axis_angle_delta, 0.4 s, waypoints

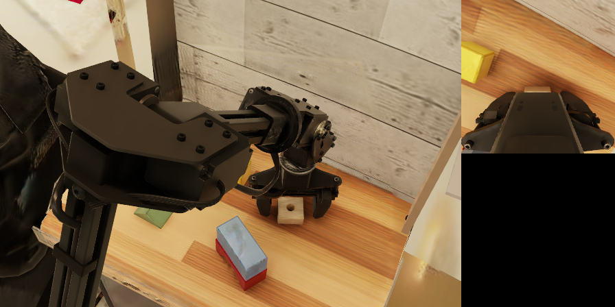R 332 -72 18, 1 -1 -100, 40 -92 1, 50. Camera -12 -155 636, 51 24 -83, 43 -90 0

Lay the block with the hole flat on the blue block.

position: -0.2 0.1 -0.2; rotation: -0.04 0.75 0.66 1.1; gripper: 5.1
